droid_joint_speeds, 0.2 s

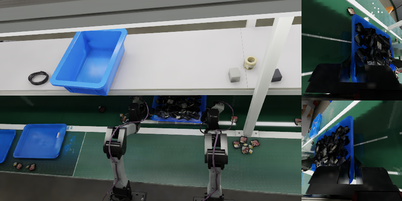R joints 0 114 56 35 -10 30, 514 -179 57, 90 18 -39, -5 -85 -52, 8. L joints -2 120 66 29 16 -29, 536 142 52, 85 -32 -42, -5 -84 54, 9. Camera -248 -185 1340, 54 22 -81, 12 -98 -18

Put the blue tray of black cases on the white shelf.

[-0.06, -0.61, -0.38, -0.23, -0.10, -0.05, 1.00, -0.07, -0.62, -0.48, -0.11, -0.11, -0.05, 1.00]
